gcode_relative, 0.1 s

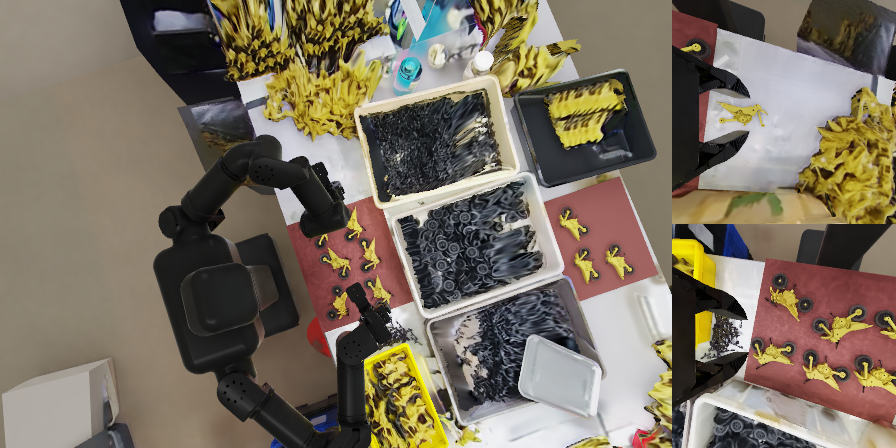R 408 -212 93, 8 0 -100, 97 23 8, 57. L 394 237 43, -2 38 -92, 100 9 2, 58. Camera 343 -13 1511, 3 8 -100, 94 -34 0

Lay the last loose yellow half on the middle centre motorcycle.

T1 G91 G1 X0.0 Y0.0 Z0.0 A0.0 B0.0 C0.0 S58.5
T2 G91 G1 X0.7 Y1.1 Z-1.8 A0.2 B0.1 C-0.1 S58.3
